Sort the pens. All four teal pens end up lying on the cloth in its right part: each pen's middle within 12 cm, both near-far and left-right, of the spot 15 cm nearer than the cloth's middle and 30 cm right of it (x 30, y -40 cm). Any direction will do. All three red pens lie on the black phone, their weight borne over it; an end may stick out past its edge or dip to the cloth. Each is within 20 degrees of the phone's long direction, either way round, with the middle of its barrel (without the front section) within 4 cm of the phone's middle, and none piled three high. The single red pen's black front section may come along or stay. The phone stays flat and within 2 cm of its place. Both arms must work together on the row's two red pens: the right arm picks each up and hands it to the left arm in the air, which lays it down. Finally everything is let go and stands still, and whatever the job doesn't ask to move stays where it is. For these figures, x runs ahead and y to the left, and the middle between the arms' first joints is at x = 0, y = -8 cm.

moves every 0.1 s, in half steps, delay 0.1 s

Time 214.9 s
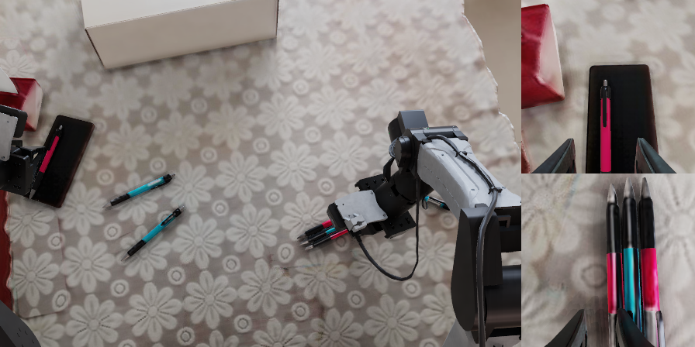C571 R540730305460587473456507589020 L403714337520572566596499473039

R451448491506498513500
R443468492506500515500
R445474490504500515500
R453480490504502517500
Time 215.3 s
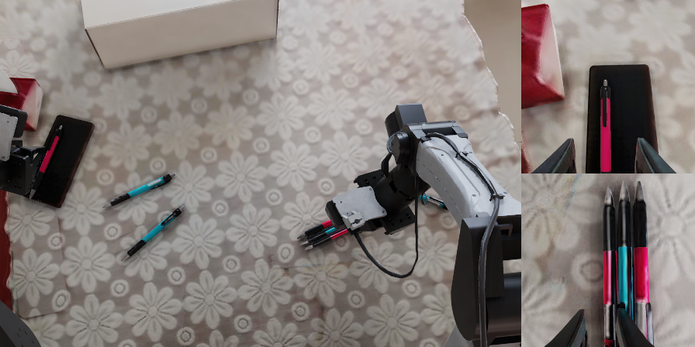C571 R539727306463589475455506589020 L403714337520572566596499473039

R463484489504502517500
R465486489504502517500
R463486489504502517500
R463486491506500517500
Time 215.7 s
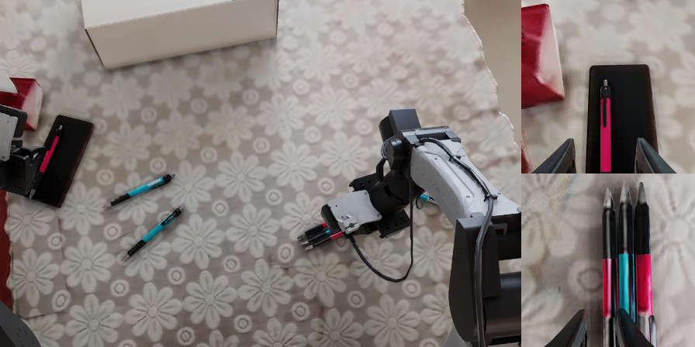C571 R538730305463590476455506589020 L403714337519572566596499473039

R463488491504500519500
R463484491504500519500
R463480491502500518500
R463478489502500518500
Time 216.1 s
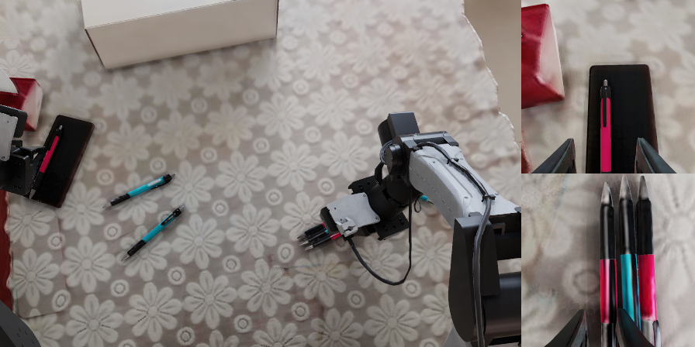C571 R538732305463590477455504589020 L403714337519572566596499473039

R463474489502500518500
R463474489500500518500
R463472489500500518500
R465472491500500518500
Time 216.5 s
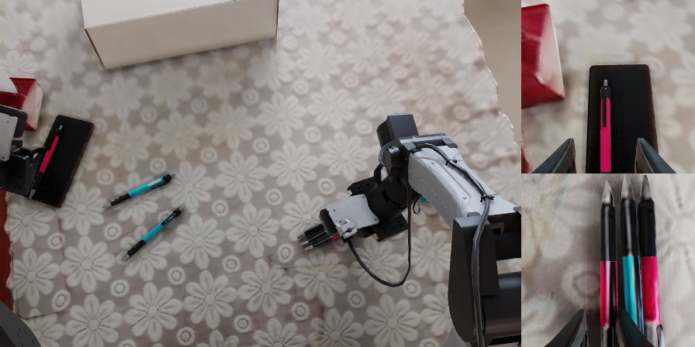C571 R537732305463590477455503589020 L403714337519572566596499473039

R473474492500502516500
R481480493498502512500
R487488494497502510500
R493496493495502505500
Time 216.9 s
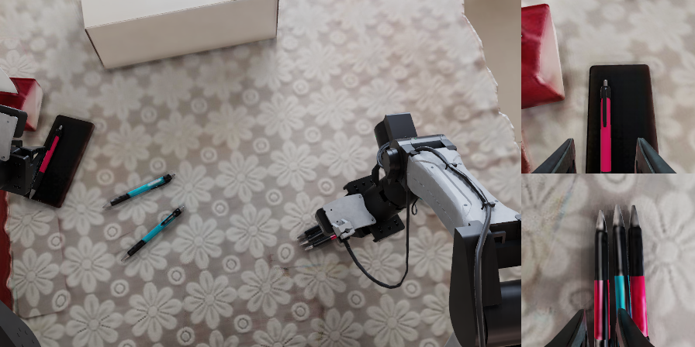C571 R534729305458588479455500589020 L403714337519572566596499473039

R497498495
hold
hold
hold
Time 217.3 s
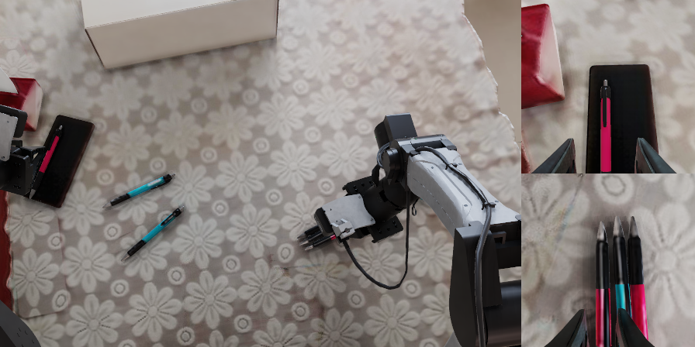C571 R533728304456587478455500589020 L403714337519572566596499473039

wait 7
R502504500
R502504498
R503510496496500499500
R503514494
R503520492492500499500
R501526490490500499500
R509526495490500499500
R514522500494500499500
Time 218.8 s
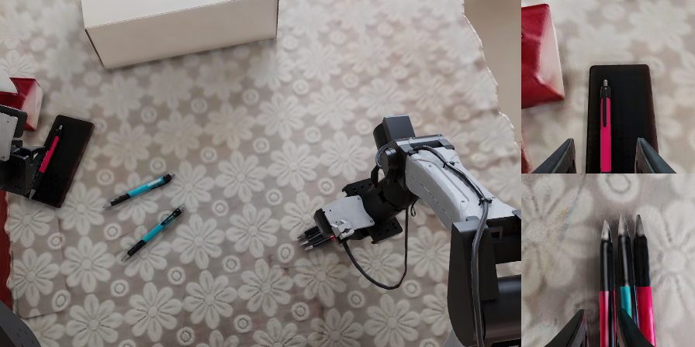C571 R533730303456586475455503589020 L403714337519572566596499473039

R514514504
R517512506
R521512507
R525508509
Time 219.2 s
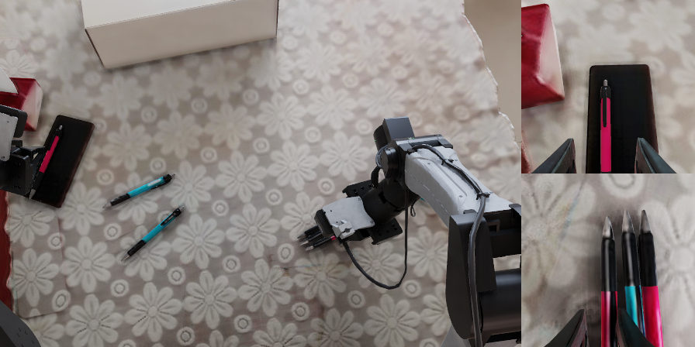C571 R534732303455586473456505590020 L403714337519572566596499473039

R525504511
R523504511
R517506508
R512506504
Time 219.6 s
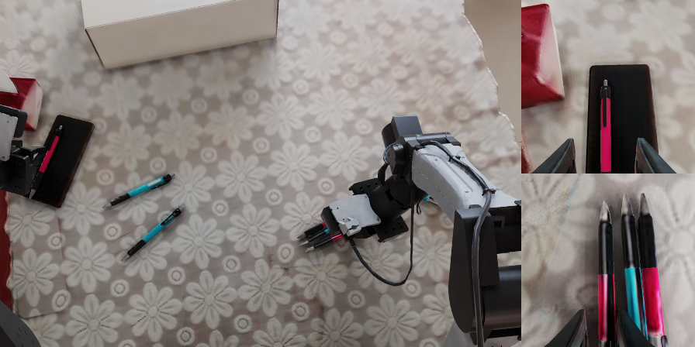C571 R536732304455585474456504590020 L403714337519572566596499473039

R510506503
R509504505
R509504505
R508504503
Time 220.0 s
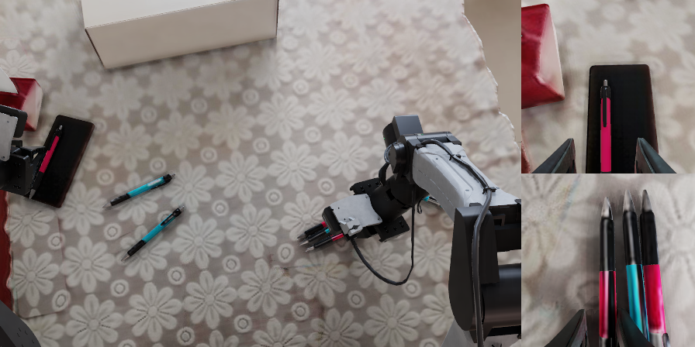C571 R537732304455585473456505589020 L403714337519572566596499473039

R506502501
hold
hold
hold
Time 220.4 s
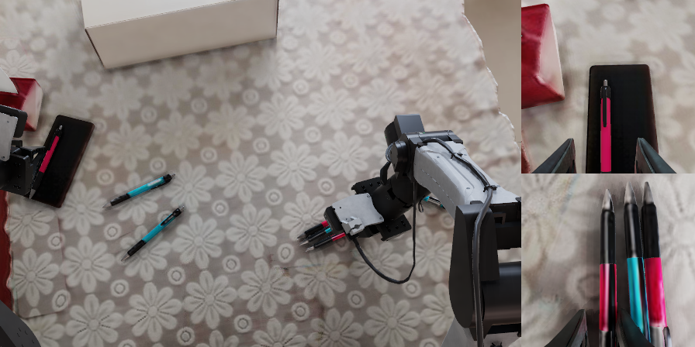C571 R538733304456586473455505589020 L403714337519572566596499473039

hold
R500500502500500500480 L500500500500500500528
R500500500500500500480 L500500500500500500528
R500500500500500500492 L500500500500500500515
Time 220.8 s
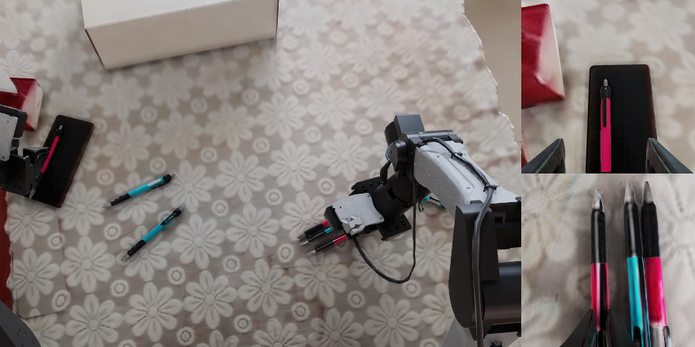C571 R538733304456586473455505589009 L403714337519572566596499473060

R500502500500500500492
R500502500500500500492
hold
R500472500 L522494489502508500500
R500442500 L543486478502516500500
R490426501 L565478464502524498500
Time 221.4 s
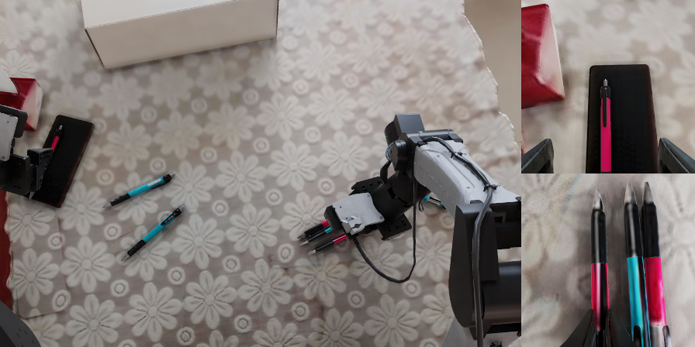C571 R538732304456586472455506589009 L403714336520573566596499472067

R480418501501502504492 L583464457505530497500
R460420501501502506492 L595452456509534495500
R444424498499504510492 L599452457509536495500
R424432498496504514492 L599460453507538495500
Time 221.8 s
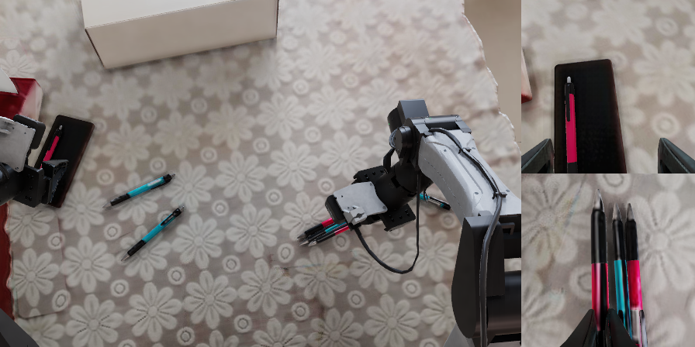C571 R536723306456586473455505589009 L412711331527572564592499461067

R415436501496506516492 L598466451505538493500
R411444504498508518492 L598468447505536493500
R408452506498508518492 L598468447505536493500
R406458505495508520492 L600464447505536493500
